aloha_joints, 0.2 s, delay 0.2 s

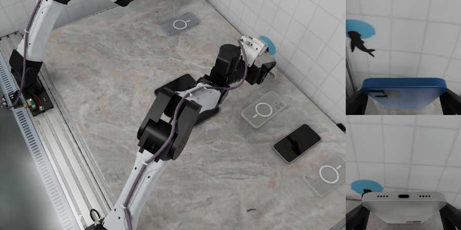R joints 26 145 106 31 22 1, 658 -70 133, 99 4 -12, 5 -100 7, 71. L joints 13 136 88 44 11 -2, 646 439 141, 99 7 -8, 7 -100 6, 72. Camera 69 -465 832, 29 45 -85, 84 -54 0
[0.235, 2.376, 1.533, 0.761, 0.185, -0.035, 0.77, 0.451, 2.523, 1.850, 0.533, 0.388, 0.012, 0.77]

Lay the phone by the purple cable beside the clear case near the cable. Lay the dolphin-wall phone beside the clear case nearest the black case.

[0.266, 2.384, 1.325, 1.199, 0.253, 0.023, 0.74, 0.511, 2.519, 1.639, 0.974, 0.488, 0.067, 0.73]
